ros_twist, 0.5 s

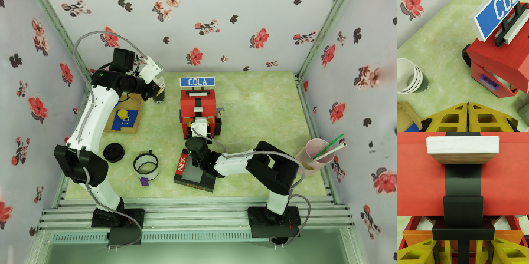R 344 -16 171, 99 2 -14, 2 -100 2, 36. L 417 136 300, 46 -51 -73, -76 -65 -2, 0. Camera -158 -15 985, 49 0 -87, -1 -100 -1

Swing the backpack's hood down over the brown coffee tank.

right_twist: {linear: {x: 0.000, y: 0.000, z: 0.004}, angular: {x: 0.02, y: 0.00, z: 0.00}}
right_gripper: {position: 0.052}
left_twist: {linear: {x: 0.000, y: 0.000, z: 0.000}, angular: {x: 0.00, y: 0.00, z: 0.00}}
left_gripper: {position: 0.000}
